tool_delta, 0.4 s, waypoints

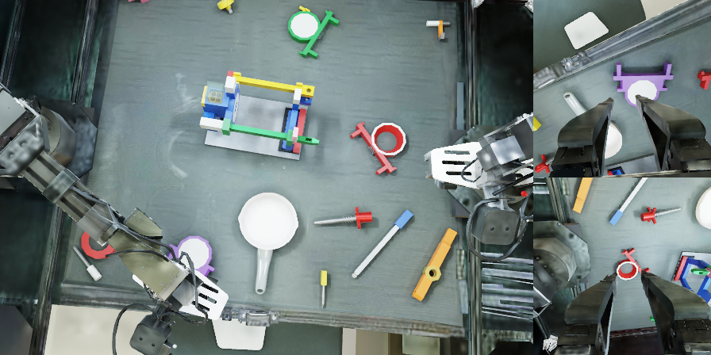R 291 766 176, -11 99 -4, -99 -11 2, 26. L -129 899 15, -3 100 -3, -90 -1 43, 24. Camera 1031, 0 97 23, 100 0 0

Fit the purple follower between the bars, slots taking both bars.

R500500499500500500501 L501496552502497506499
